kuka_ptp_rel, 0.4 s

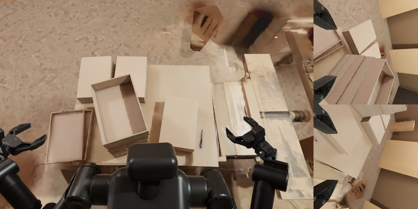R joints 41 -26 -56 -137 -25 34 54, 342 -418 365, 79 36 -49, 49 -86 16, 103. L joints 28 36 77 -119 11 48 -94, 264 550 427, 71 -41 -57, -49 -87 2, 103. Camera 1 -33 1341, 40 2 -91, 2 -100 -1

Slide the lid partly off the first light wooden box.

R: PTP_REL {A1 6.80, A2 -20.99, A3 2.39, A4 0.47, A5 -22.45, A6 -5.20, A7 -21.21}
